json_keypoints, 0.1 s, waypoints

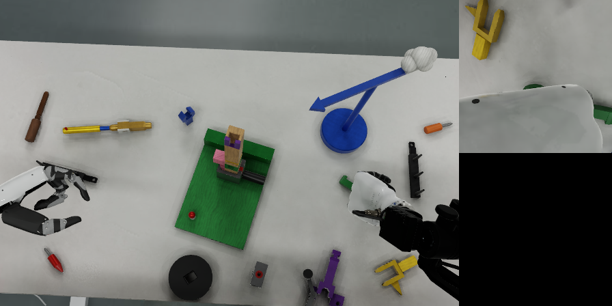R 382 -277 31, -13 -40 -91, 49 77 -41, 43, tips -42 124 186, -41 183 195, -48 131 147, -67 136 137, -87 143 129. L 317 245 226, -24 -95 -18, 97 -25 2, 27, tips 18 111 196, 16 172 199, 28 130 154, 49 134 148, 71 139 144. Camera 195 9 956, 30 2 -96, 6 -100 0
{"right": {"points": [397.1, -228.5, 139.6, 366.3, -301.1, 43.8, 397.6, -252.6, 17.9], "thumb": [-42.4, 123.6, 185.5], "index": [-41.1, 182.7, 195.2], "middle": [-47.6, 131.2, 147.2], "ring": [-67.4, 135.6, 137.1], "little": [-87.3, 143.1, 129.5]}, "left": {"points": [345.9, 359.6, 248.1, 339.2, 239.5, 226.4, 294.1, 251.3, 225.4], "thumb": [17.7, 110.8, 195.7], "index": [16.5, 172.2, 199.5], "middle": [27.6, 129.6, 153.9], "ring": [49.1, 133.6, 148.4], "little": [70.7, 138.8, 144.4]}}

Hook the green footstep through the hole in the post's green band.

{"right": {"points": [393.5, -235.6, 128.0, 360.7, -309.9, 33.0, 395.8, -256.2, 4.7], "thumb": [-42.4, 124.1, 185.4], "index": [-41.2, 182.1, 195.3]}, "left": {"points": [345.7, 360.2, 247.6, 342.4, 239.2, 226.1, 291.0, 252.4, 225.2], "thumb": [17.8, 111.6, 195.7], "index": [16.5, 171.5, 199.4]}}
